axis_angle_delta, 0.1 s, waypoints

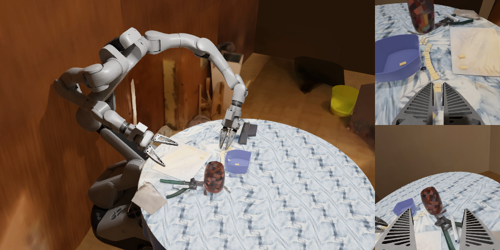R 335 -264 189, 92 -1 -38, -13 -95 -29, 119. L 516 79 31, -8 -65 -75, -99 12 0, 23. Camera 855 -1468 1255, -28 78 -56, 94 34 0

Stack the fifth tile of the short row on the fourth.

left position: 0.0 -0.1 -0.4; rotation: 0.54 0.78 -0.34 0.7; gripper: 2.3
